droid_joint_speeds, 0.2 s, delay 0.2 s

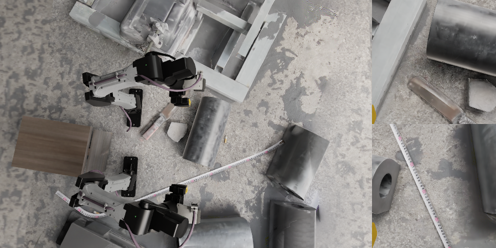R joints -13 77 98 -83 -5 -10, 278 -224 327, 49 -1 -87, -2 -100 0, 94. L joints 12 77 97 -84 8 11, 274 213 320, 47 -2 -88, 0 -100 3, 94. Camera 276 -10 1188, -1 10 -100, 100 5 0

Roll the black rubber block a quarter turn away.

[0.13, -0.14, -0.54, 0.35, -0.35, 0.29, 0.00, 0.32, 0.37, -0.06, 0.28, 0.46, 0.12, 0.00]
